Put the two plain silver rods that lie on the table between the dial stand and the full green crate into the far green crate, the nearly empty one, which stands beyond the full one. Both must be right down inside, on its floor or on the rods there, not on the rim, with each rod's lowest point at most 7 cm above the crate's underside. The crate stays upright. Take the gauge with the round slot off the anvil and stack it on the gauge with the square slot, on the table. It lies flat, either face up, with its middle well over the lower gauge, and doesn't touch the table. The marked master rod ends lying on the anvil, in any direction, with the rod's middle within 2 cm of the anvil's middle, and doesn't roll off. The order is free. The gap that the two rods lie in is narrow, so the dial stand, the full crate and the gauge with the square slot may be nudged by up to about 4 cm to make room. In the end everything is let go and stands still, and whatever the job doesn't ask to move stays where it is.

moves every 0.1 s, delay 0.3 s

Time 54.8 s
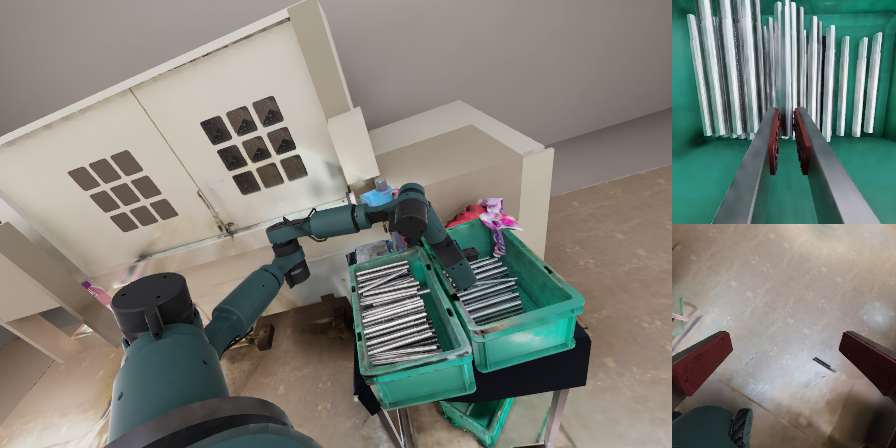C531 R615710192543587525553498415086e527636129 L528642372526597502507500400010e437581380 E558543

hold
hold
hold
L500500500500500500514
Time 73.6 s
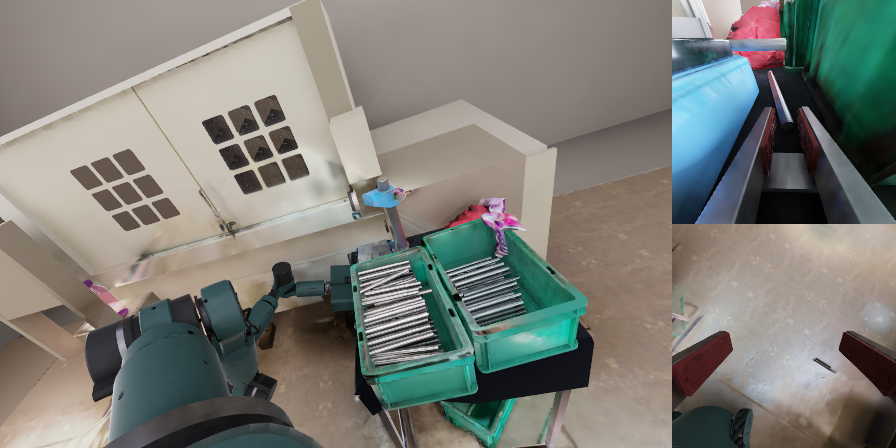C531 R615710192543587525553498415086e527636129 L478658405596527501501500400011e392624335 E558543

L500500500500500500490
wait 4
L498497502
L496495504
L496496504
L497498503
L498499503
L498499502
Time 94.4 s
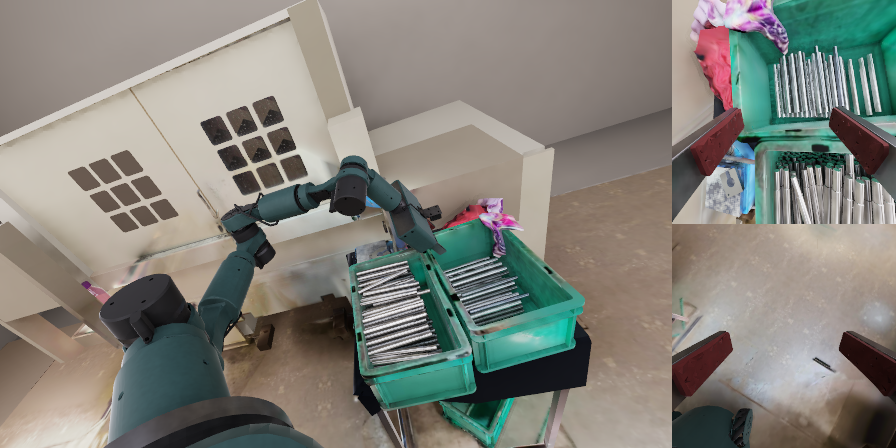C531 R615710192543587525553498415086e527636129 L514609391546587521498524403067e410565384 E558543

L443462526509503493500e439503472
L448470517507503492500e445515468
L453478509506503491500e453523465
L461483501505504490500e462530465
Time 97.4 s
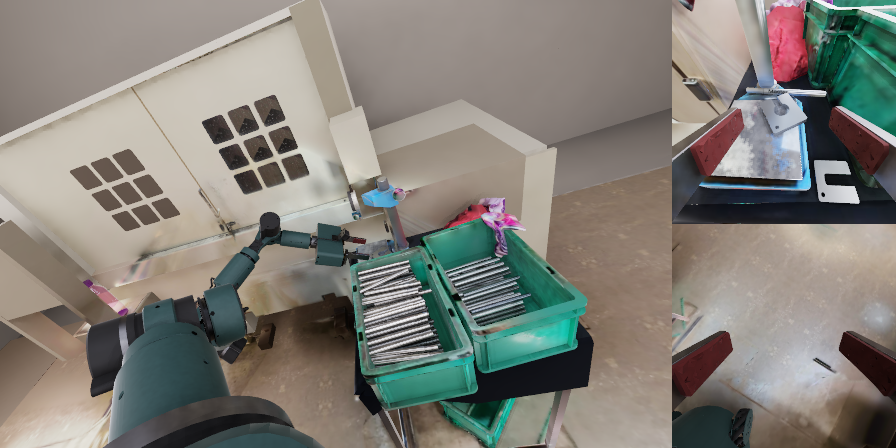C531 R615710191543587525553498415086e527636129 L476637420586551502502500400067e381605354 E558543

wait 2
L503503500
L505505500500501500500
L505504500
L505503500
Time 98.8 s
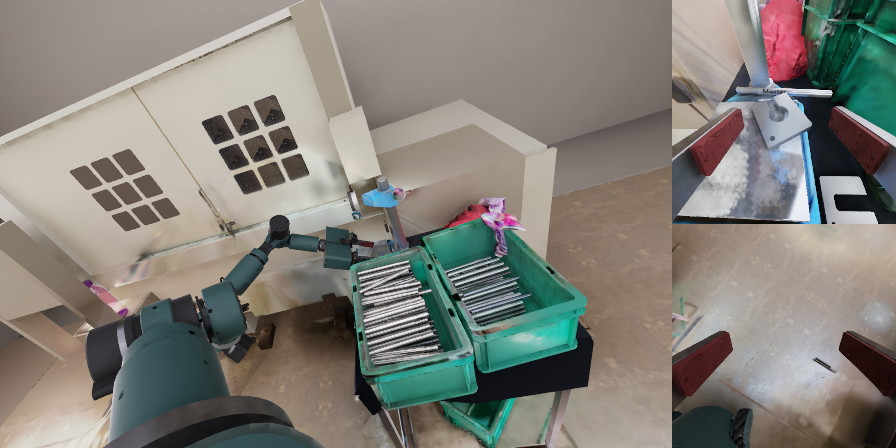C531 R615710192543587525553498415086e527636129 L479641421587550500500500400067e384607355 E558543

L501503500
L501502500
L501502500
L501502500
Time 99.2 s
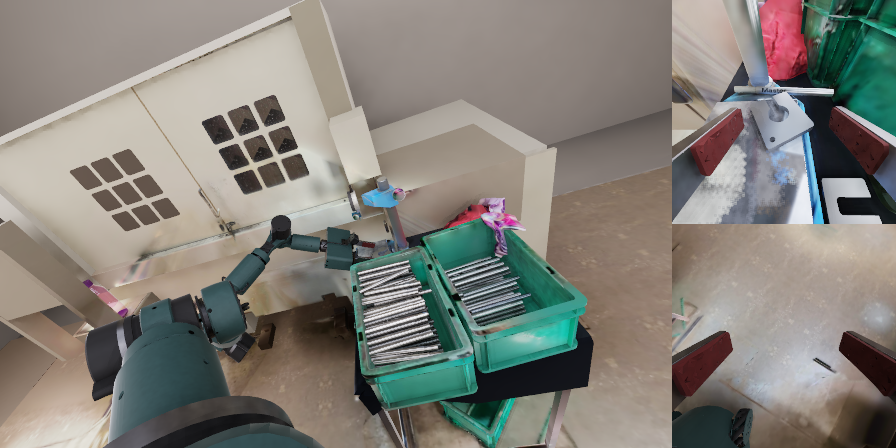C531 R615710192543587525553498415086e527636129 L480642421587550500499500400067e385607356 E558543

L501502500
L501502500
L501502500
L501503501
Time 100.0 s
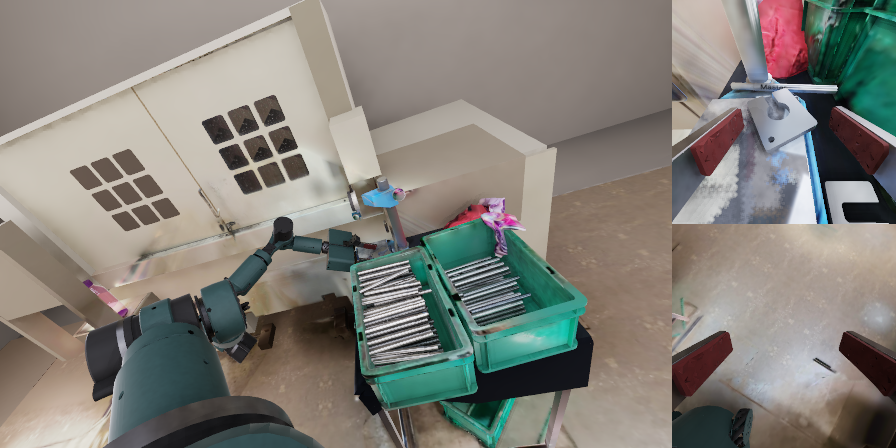C531 R615710192543587525553498415086e527636129 L481643421587550500499500400067e385607356 E558543

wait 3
L500501500500500500460
L500501500500500500460
L500500500500500500460
L500500500500500500460
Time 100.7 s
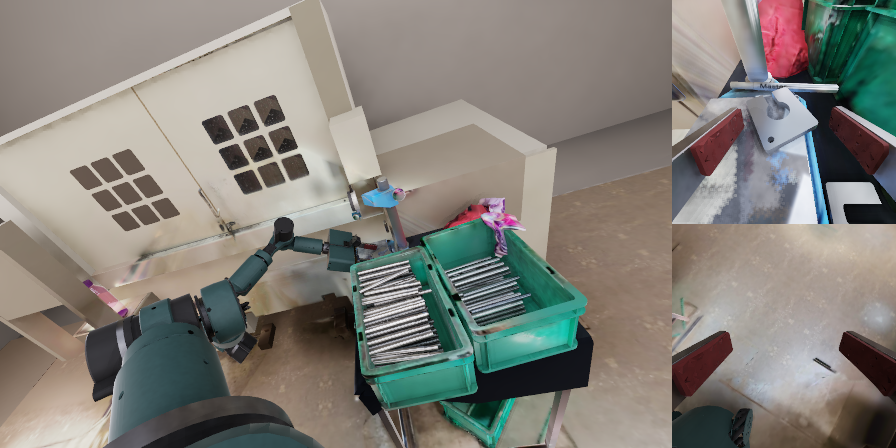C531 R615710192543587525553498415086e527636129 L481644421587550500499500400052e386607356 E558543

L500500500500500500460
hold
hold
hold
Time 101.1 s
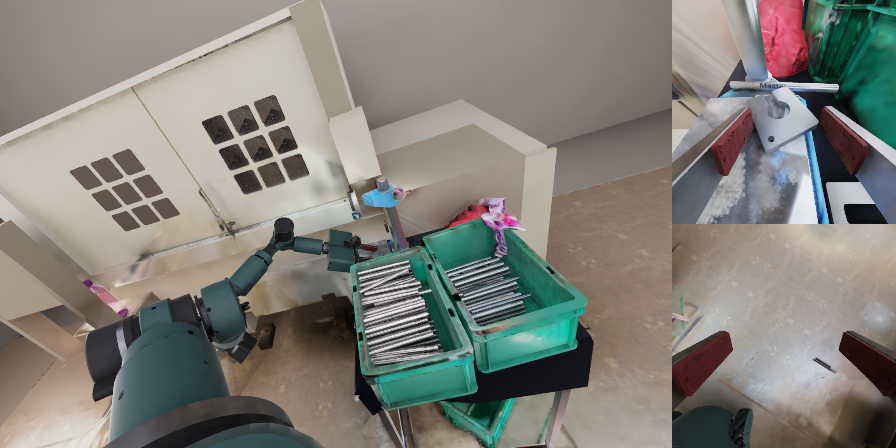C531 R615710192543587525553498415086e527636129 L481644421587550500499500400052e386607356 E558543

hold
L497500502500502500490
L495499504500504500490
L497499503
L497499503500503500490
L495499503500504500490
L496499503
L497500503500502500490
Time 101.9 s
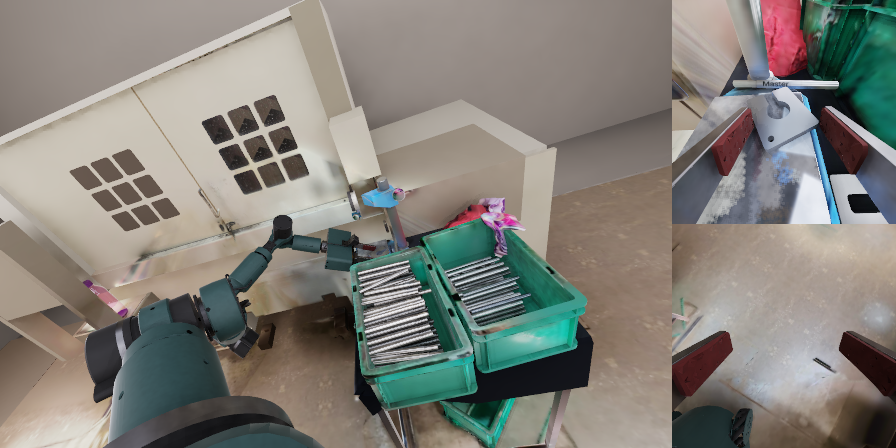C531 R615710192543587525553498415086e527636129 L479644422587549495494500400051e387606359 E558543

L496499503500503500490
L496499503500503500490
L497499502
L498499502500502500490
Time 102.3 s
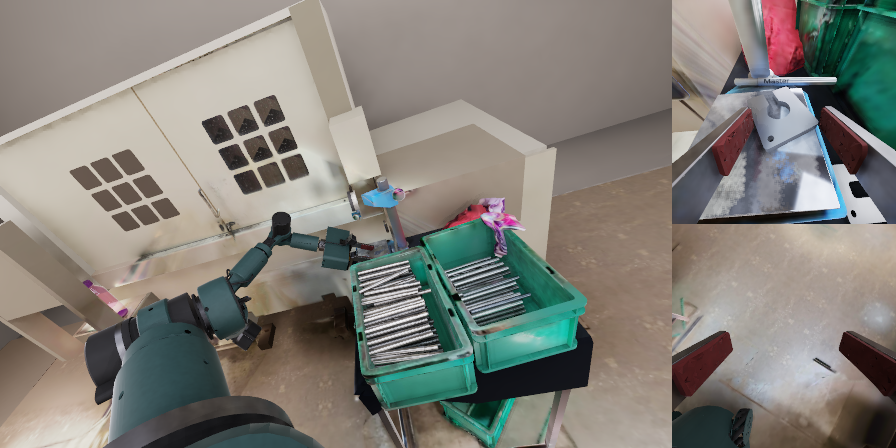C531 R615710191543587525553498415086e527636129 L477644424587549491490500400051e389604361 E558543

L498500502
L498499502500502500490
L498499502
L499499502500502500490
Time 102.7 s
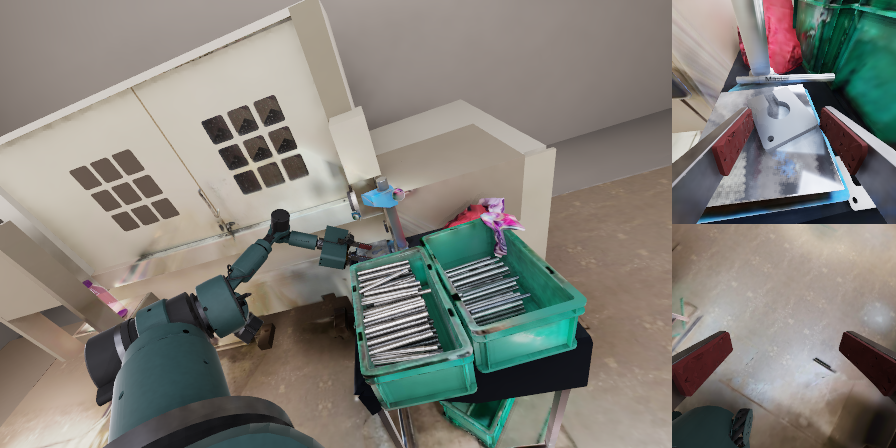C531 R615710192543587525553498415086e527636129 L476644424586550489488499401051e390602363 E558543

L498500501
hold
L499499501501501500490
L499499502
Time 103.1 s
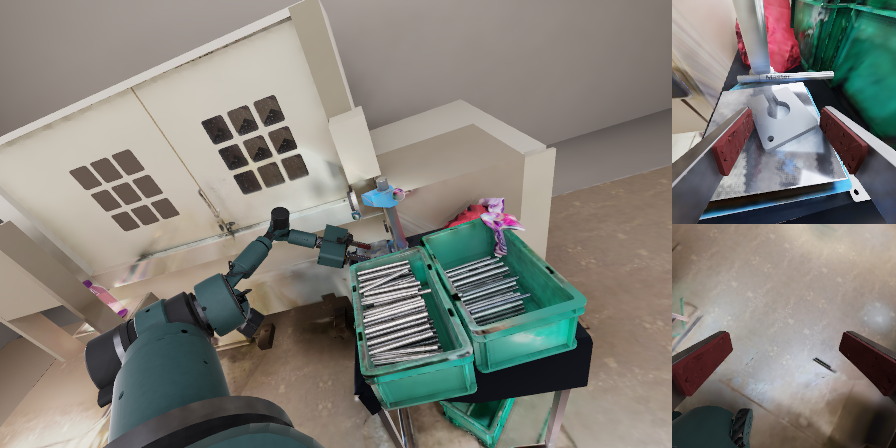C531 R615710192543587525553498415086e527636129 L475644425586550487485499401051e391601365 E558543

L498499502500501500490
L498500501
L499500501500502500490
L498499501
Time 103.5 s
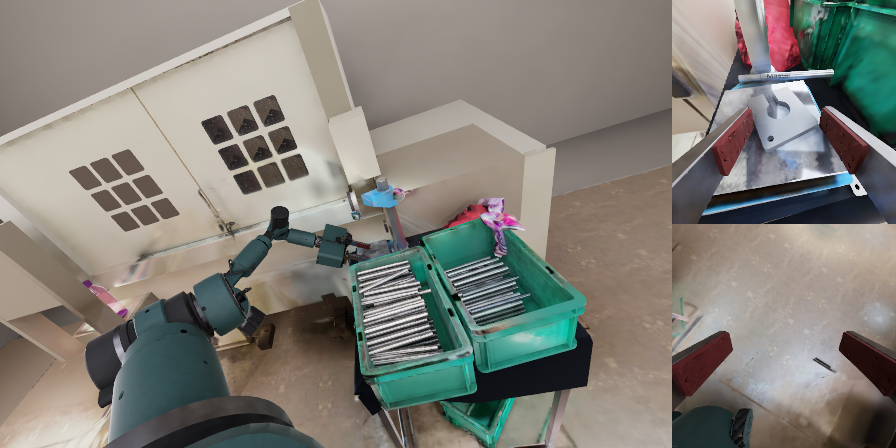C531 R615710192543587525553498415086e527636129 L474643426585550486484500401051e392600366 E558543

L498499502
L499500501500501500490
hold
hold
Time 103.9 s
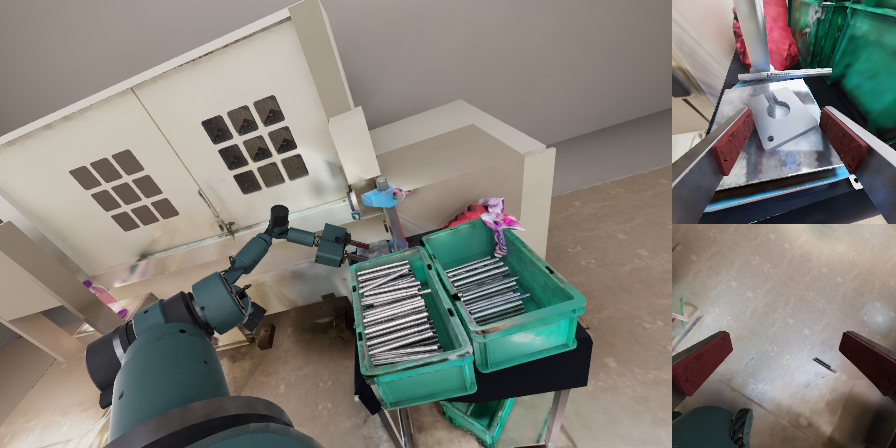C531 R615710192543587525553498415086e527636129 L473643426585550484482500402051e393599367 E558543

hold
hold
L500500501500500500514
L500500501500500500510
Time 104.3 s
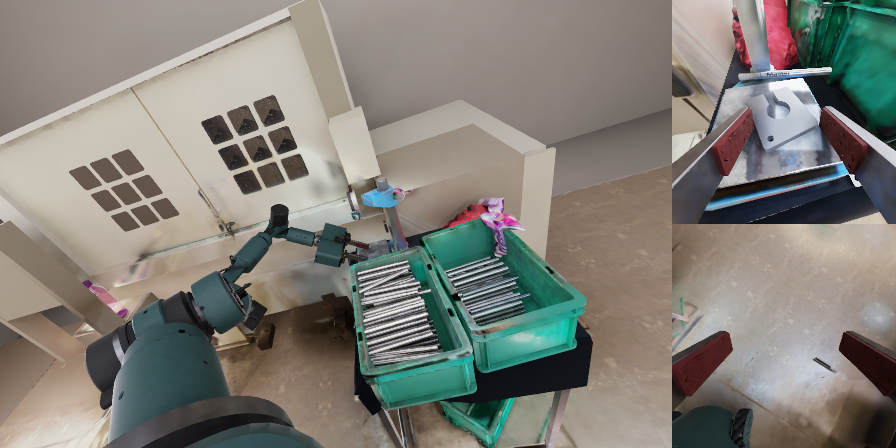C531 R615710192543587525553498415086e527636129 L473643426585550484482500402051e393599368 E558543

L500499500500500500506
hold
hold
hold
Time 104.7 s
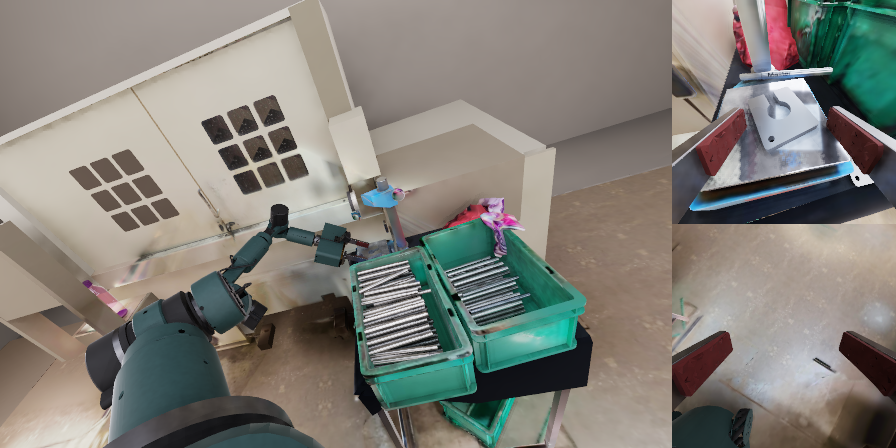C531 R615710192543587525553498415086e527636129 L473643426585550484482500402062e393599368 E558543

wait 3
L500495500
L500490500
L497490499500493500500
L494493499500487500500
L492498497500488501500
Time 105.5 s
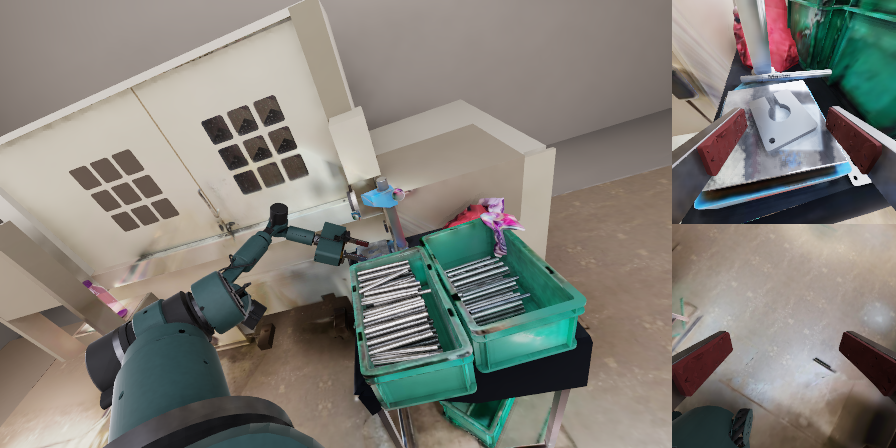C531 R615710192543587525553498415086e527636129 L473641426585550484482500402062e391599366 E558543

L492501497500490501500
L494500499500492500500
L495500499500493500500
L496499499500494500500
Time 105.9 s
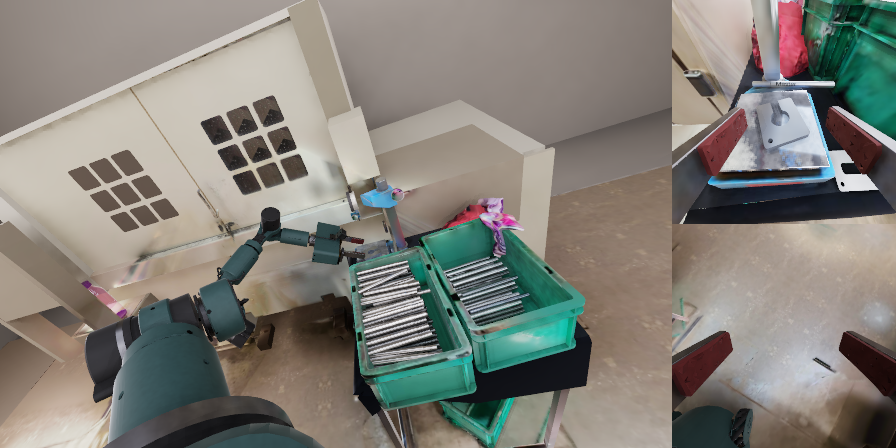C531 R615710192543587525553498415086e527636129 L471638426587550499499500400062e384603359 E558543

L496500499500494500500
L497500499500494500500
L497500499500495500500
L497500499500495500500
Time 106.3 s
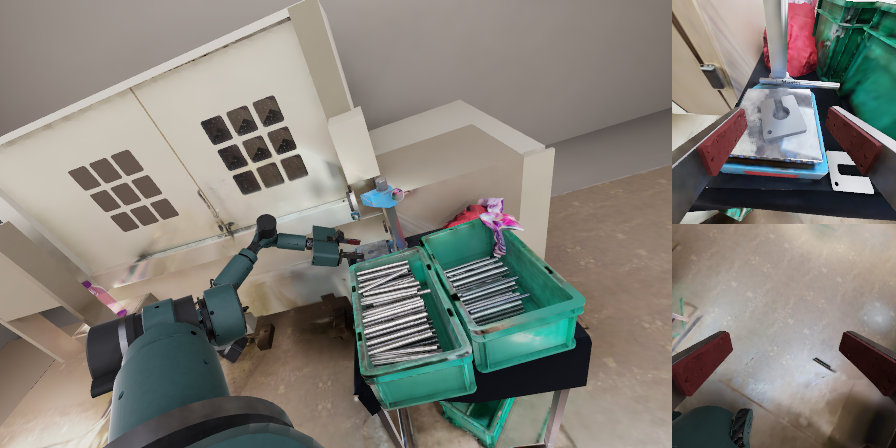C531 R615710192543587525553498415086e527636129 L469637426586550509510500401062e380606352 E558543

L498500499500496500500
L498500500500497500500
L498499500500497500500
L498499499500496500500
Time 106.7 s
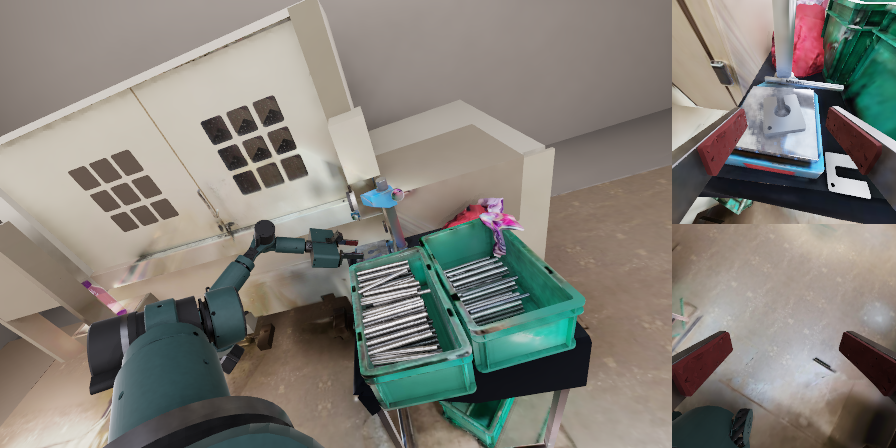C531 R615710192543587525553498415086e527636129 L469637425586550514516500401062e378608349 E558543

L497500499500496500500
L497500500500496501500
L498499500500496501500
L498499499500496500500
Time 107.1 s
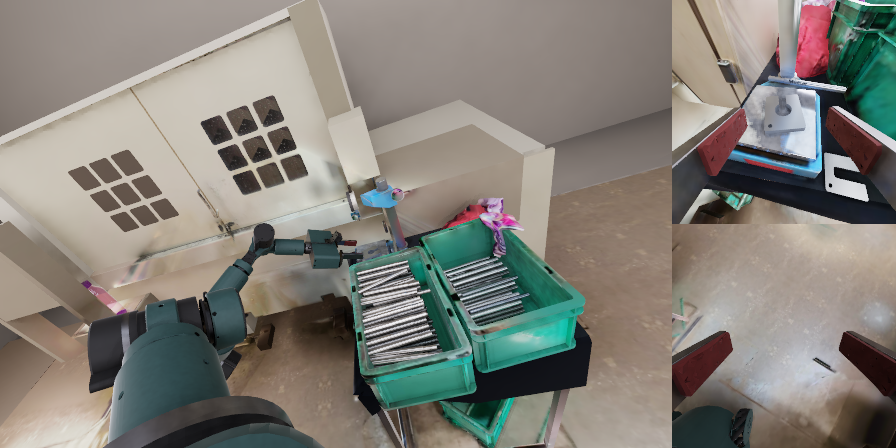C531 R615710192543587525553498415086e527636129 L468637425585550518521500402062e376608346 E558543

L497500499500496500500
L497500500500496500500
hold
hold
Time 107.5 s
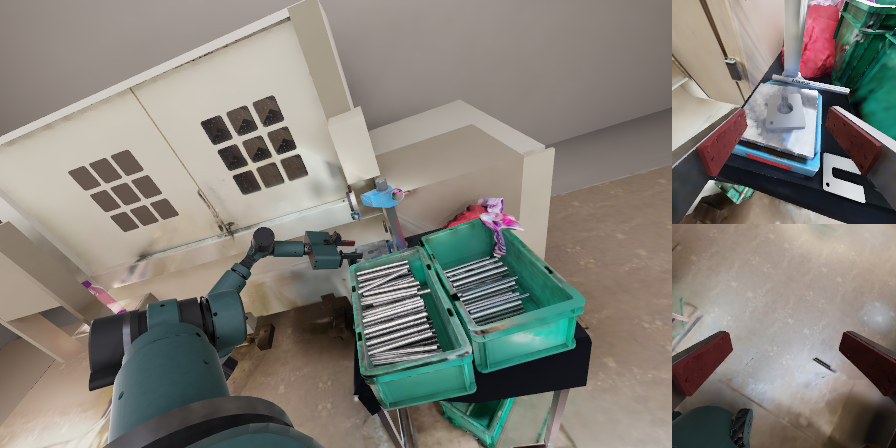C531 R615710192543587525553498415086e527636129 L467636425583550524528500404062e375609343 E558543

hold
hold
hold
L502502501
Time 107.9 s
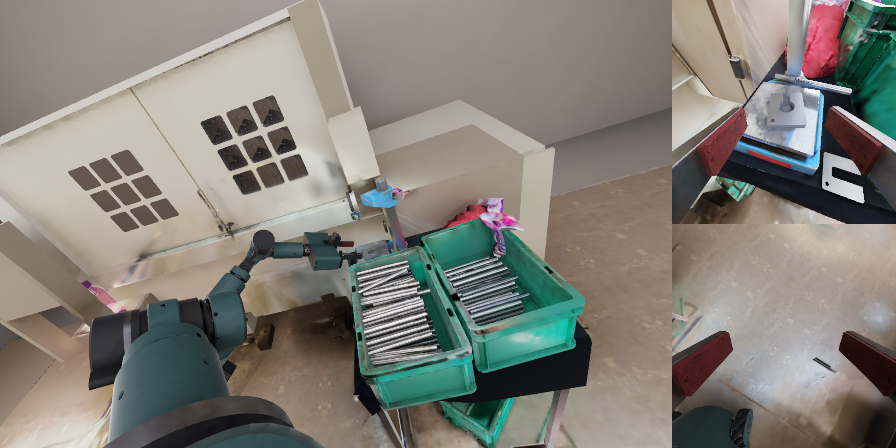C531 R615710192543587525553498415086e527636129 L467636425583550525529500404062e374609342 E558543

L505505501
L505505501500501500500
L504504501
L504504501
L504504502
L503504502
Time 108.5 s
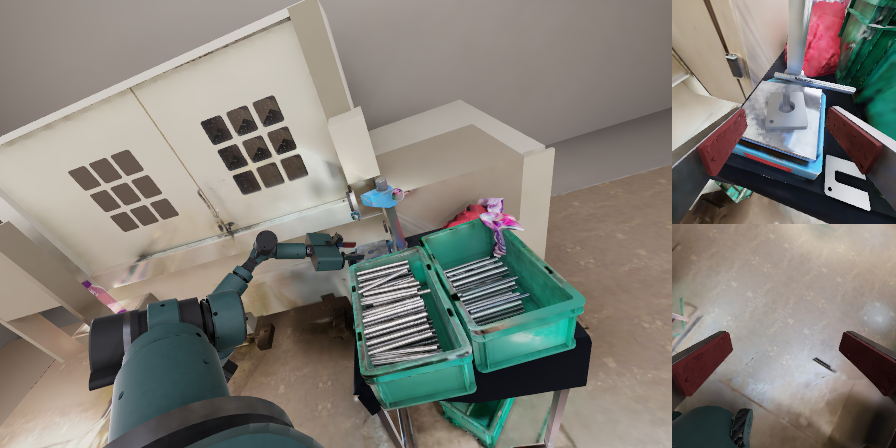C531 R615710192543587525553498415086e527636129 L469639425583550525529500404062e375610343 E558543

L502503501500501500500
L502503501
L502503501
L502503501
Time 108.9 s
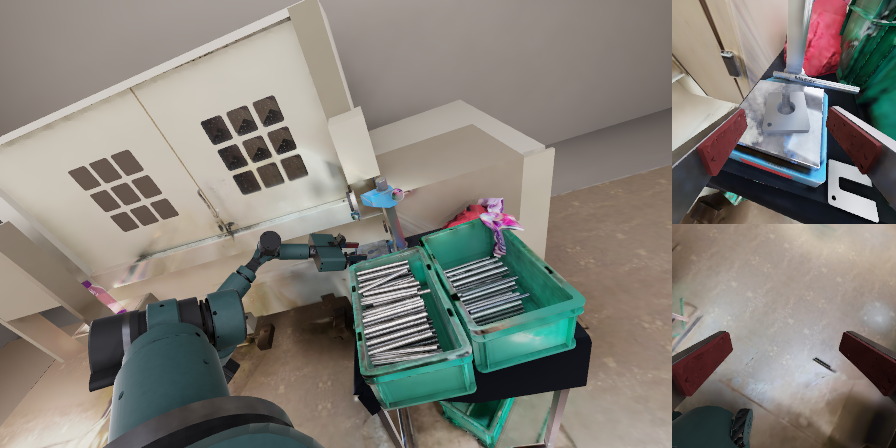C531 R615710192543587525553498415086e527636129 L470640426583550524528500404062e376610344 E558543

L502502500
L502502500
L501502501
L500502500
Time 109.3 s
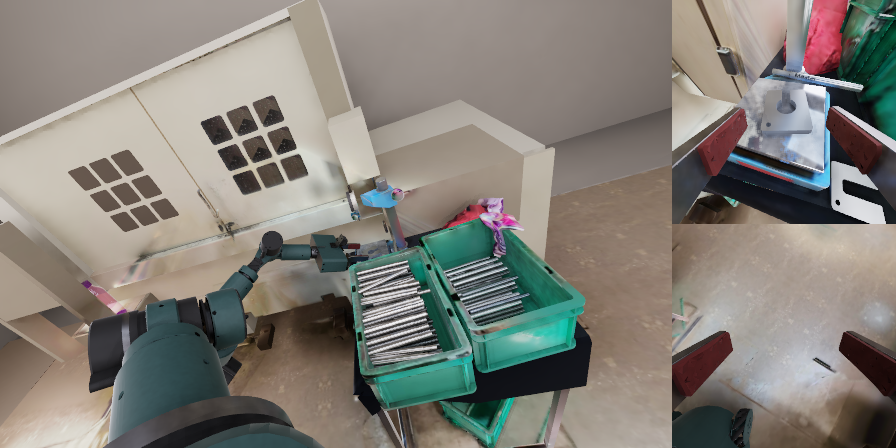C531 R615710192543587525553498415086e527636129 L471641426583550524528500404062e377610344 E558543

L501502500
L501502500
L500502500
L500502501
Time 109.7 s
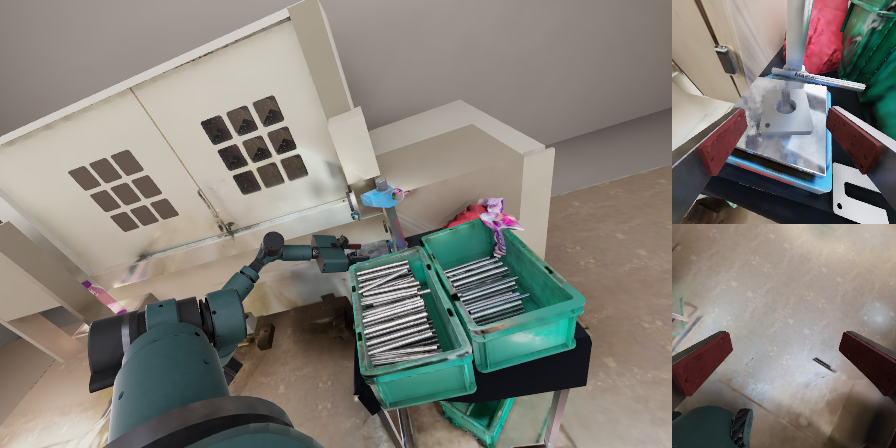C531 R615710192543587525553498415086e527636129 L471642426583550524528500404062e377611344 E558543

L501502501
L501502500
L500502500
L500502500
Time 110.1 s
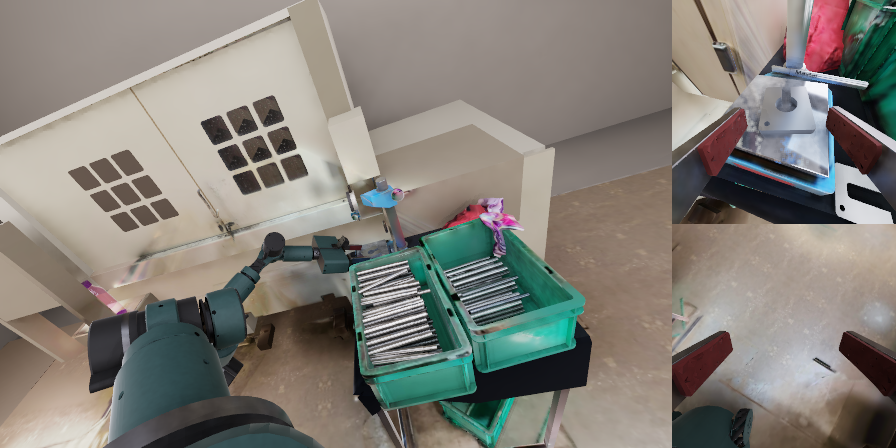C531 R615710192543587525553498415086e527636129 L471643426583550524528500404062e378611344 E558543

L501502500
hold
hold
hold
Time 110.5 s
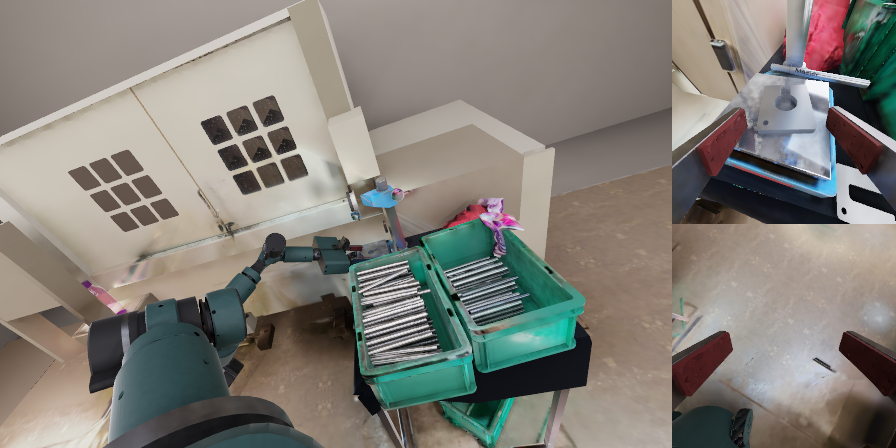C531 R615710192543587525553498415086e527636129 L472644426583550524528500404062e378611344 E558543

hold
L499500500500500500460
L499500500500500500460
L500501500500500500460
L500500500500500500460
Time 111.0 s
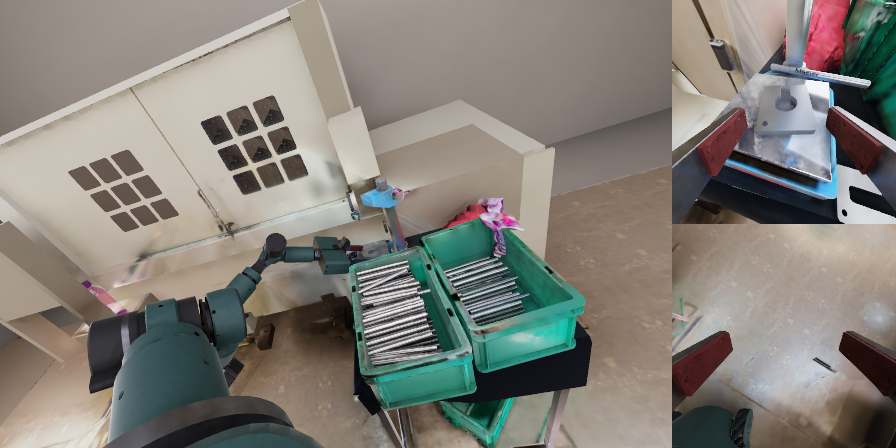C531 R615710192543587525553498415086e527636129 L472644426583550524528500404045e378611344 E558543

L499500501500500500460
L500500500500500500460
hold
hold
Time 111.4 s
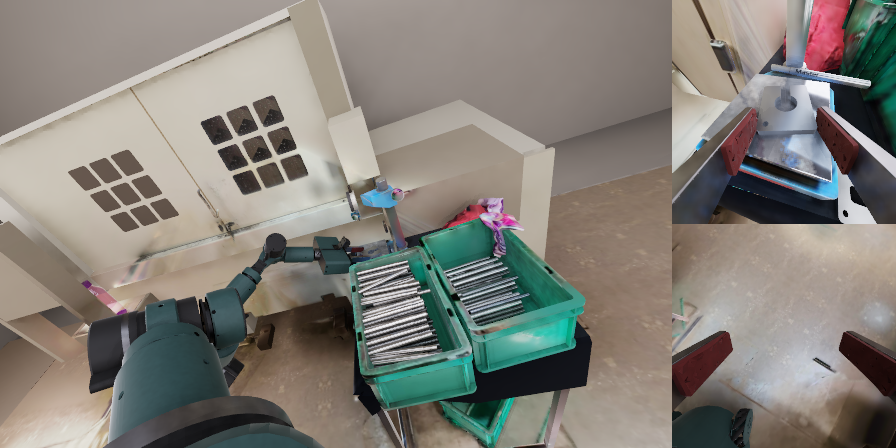C531 R615710192543587525553498415086e527636129 L472644427583550524528500404044e378611344 E558543

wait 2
L500496500
L500492500
L499491499
L497490499
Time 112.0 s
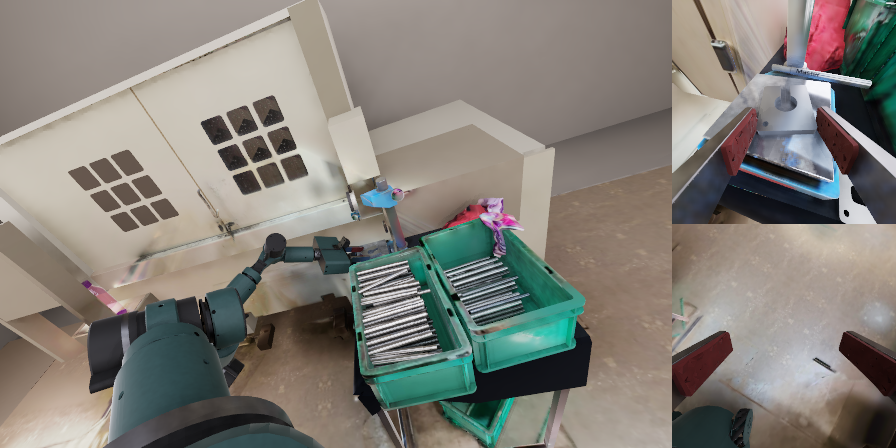C531 R615710192543587525553498415086e527636129 L472644427583550524528500404044e378611344 E558543

L496491499
L496491498
L496491498
L496492498
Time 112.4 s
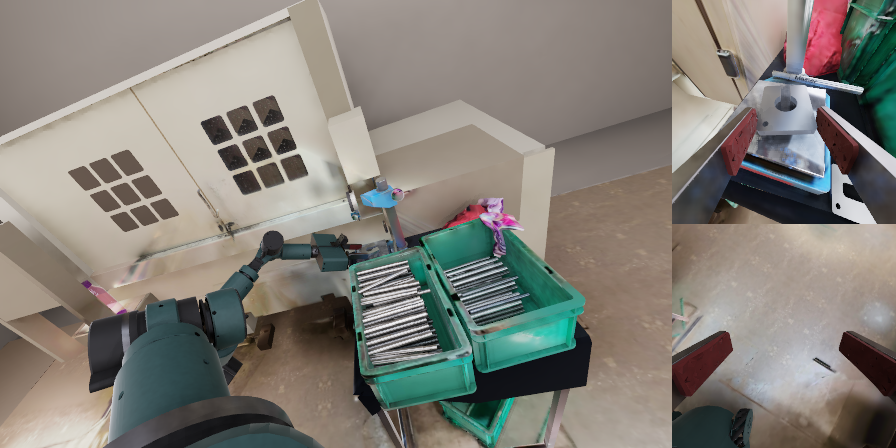C531 R615710192543587525553498415086e527636129 L470639426583550524528500404044e376610344 E558543

L498495499
hold
hold
hold
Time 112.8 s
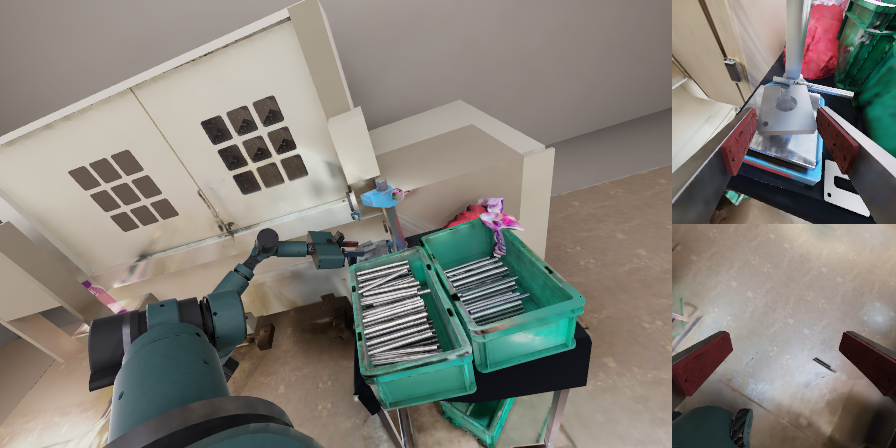C531 R615710192543587525553498415086e527636129 L469637426583550524528500404044e375609344 E558543

L493501495501503502490e497499497
L477504481503509506490e490497491
L462505466506516509490e482494484
L454503458507520510490e479491481
L457499460507518509490e480491482
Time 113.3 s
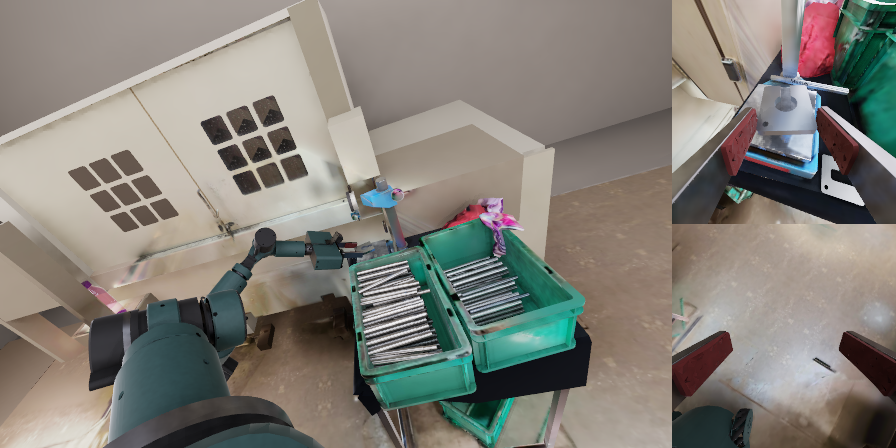C531 R615710192543587525553498415086e527636129 L463637420582554518518505402044e372608341 E558543

L472498472505512506490e487493487
L489500489501505502490e495497495
L498501498
hold
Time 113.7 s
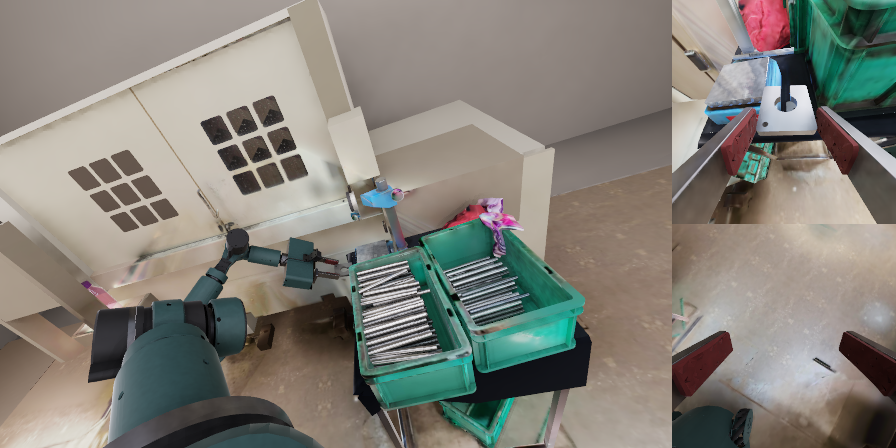C531 R615710192543587525553498415086e527636129 L448637407579562505495515401044e367605337 E558543

hold
hold
L500508501498499497490e504505499
L503527501491498492490e515516498
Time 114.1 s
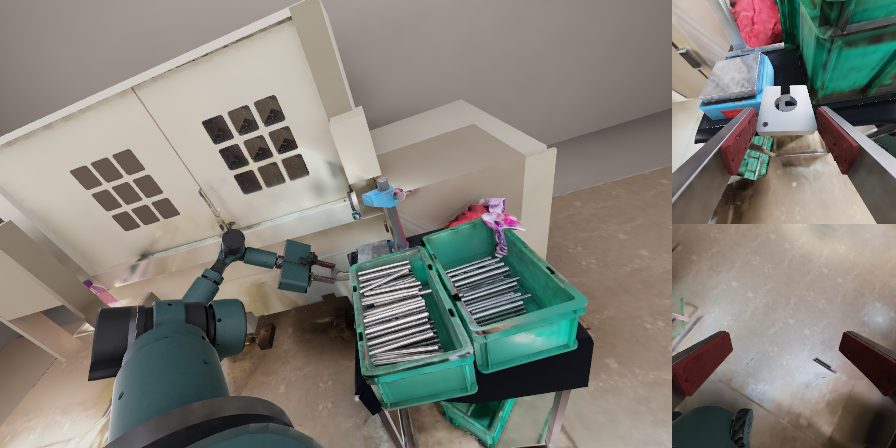C531 R615710192543587525553498415086e527636129 L447637406578562504494514401044e367606336 E558543

L508541498487497488490e524523500
L511532496490498489490e520519499
L506513498495499495490e510508501
L502501500
hold
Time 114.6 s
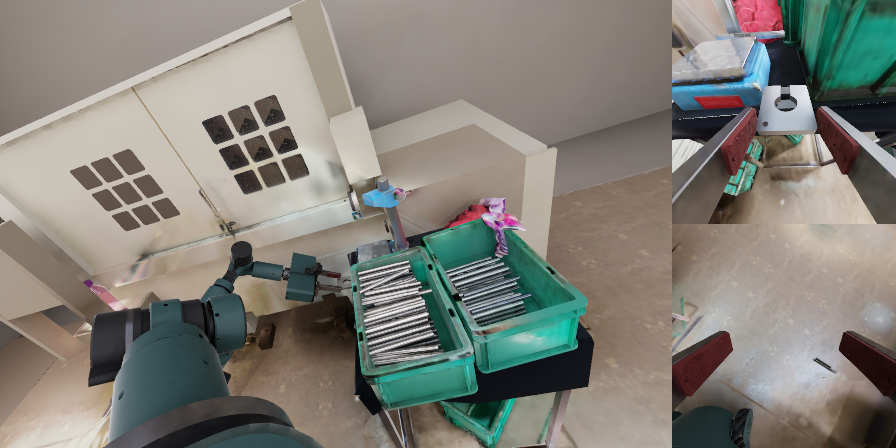C531 R615710192543587525553498415086e527636129 L450651405586551498498500400044e372611335 E558543

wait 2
L505501501
L510503501
L507502500
L506502500
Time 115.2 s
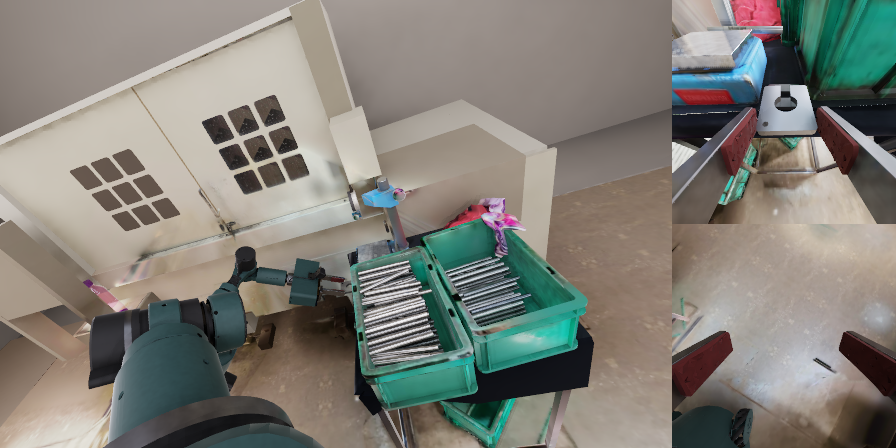C531 R615710192543587525553498415086e527636129 L451651405586550498498500400044e374613335 E558543

L508502500
L508502500
L507502500
L507502500
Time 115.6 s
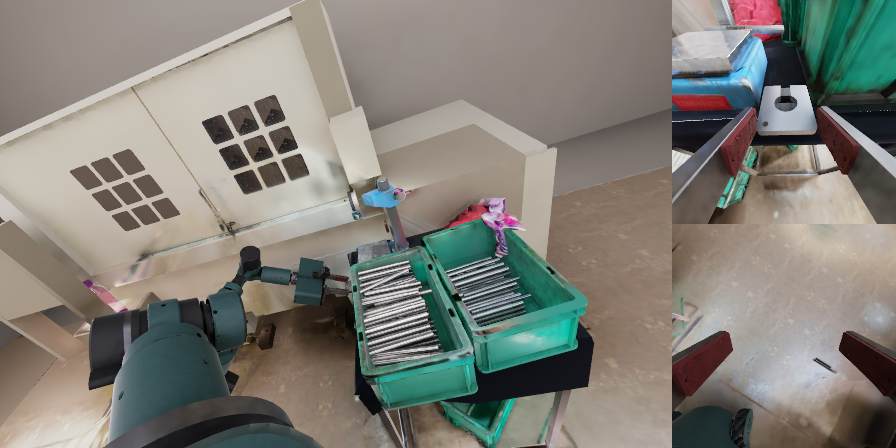C531 R615710192543587525553498415086e527636129 L454652405586550498498500400044e375614336 E558543

L506501500
L505501500
L505502500
L504502500
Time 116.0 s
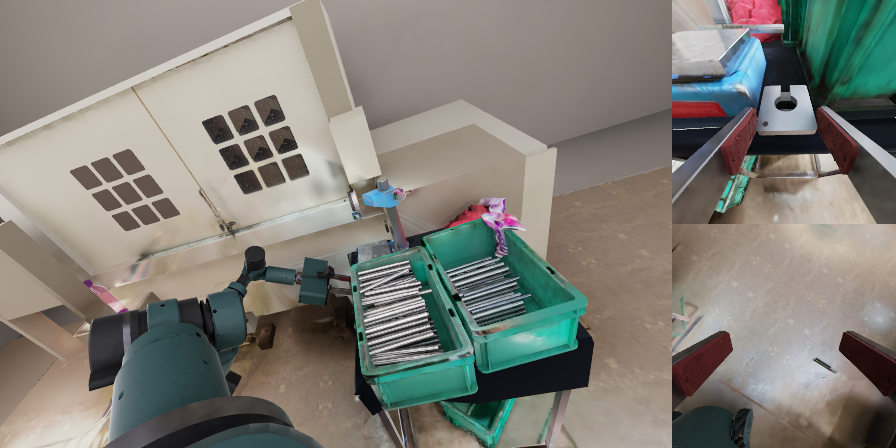C531 R615710192543587525553498415086e527636129 L457653405586550498498500400044e376614336 E558543

L504502501
L504502501
L503502500
L502502500
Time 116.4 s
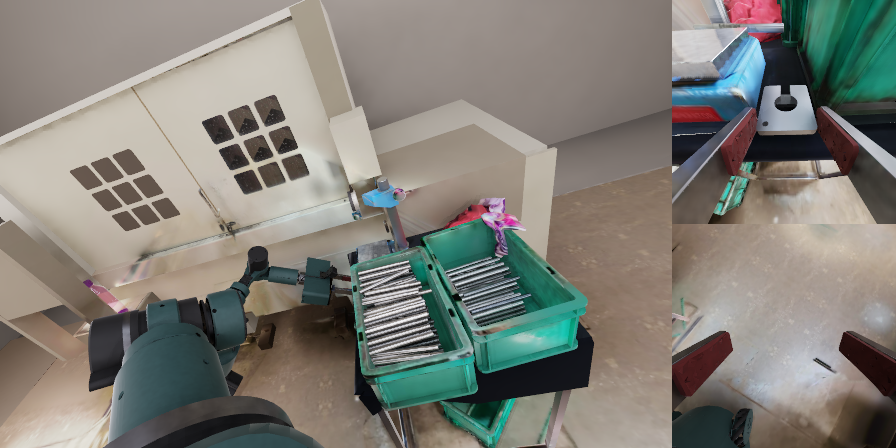C531 R615710192543587525553498415086e527636129 L459654405586550498498500400044e377615337 E558543

L501501500
L501501500
L501502500
L501503500
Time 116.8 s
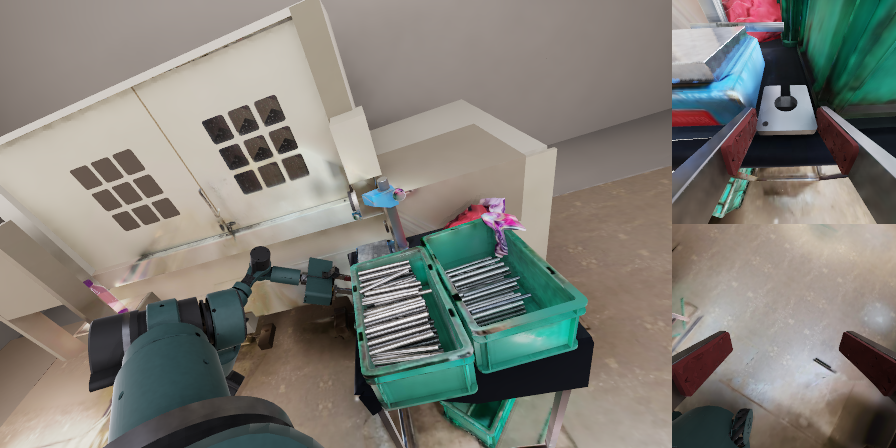C531 R615710192543587525553498415086e527636129 L460654405586550498498500400044e377615337 E558543

L501503500
L500502500
L500502500
L501502500
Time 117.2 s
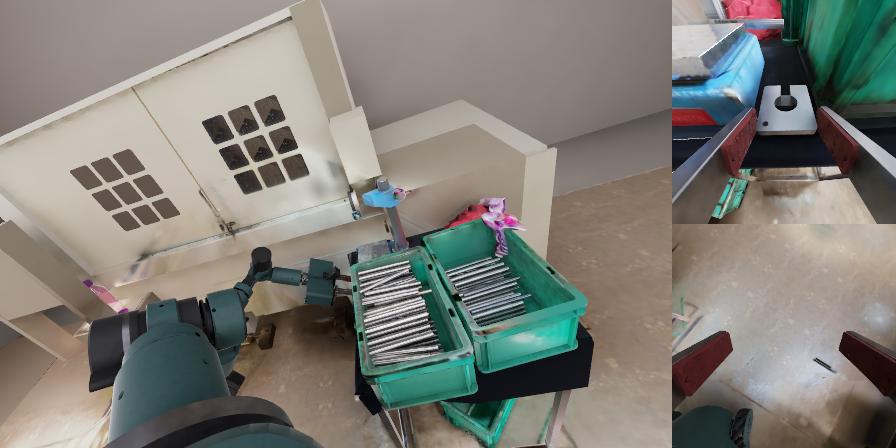C531 R615710192543587525553498415086e527636129 L460655405586550498498500400044e377615337 E558543

L501502500
L500502500
L500502501
L501502500
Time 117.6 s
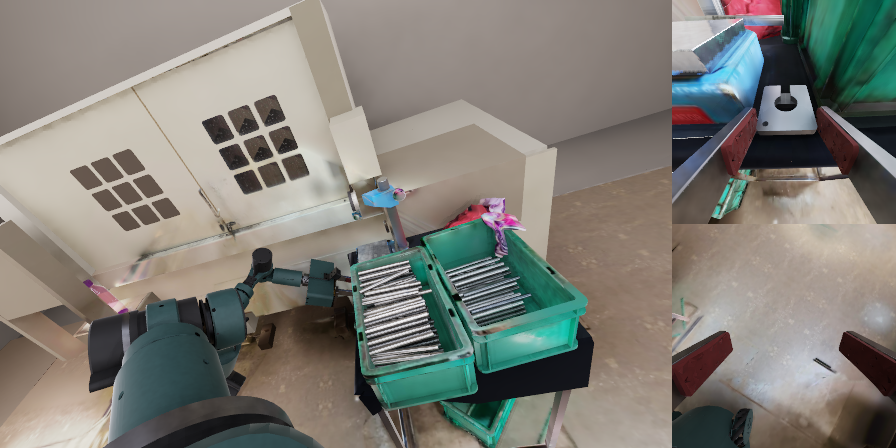C531 R615710192543587525553498415086e527636129 L461656405587550498498500400045e378615337 E558543

hold
hold
hold
hold
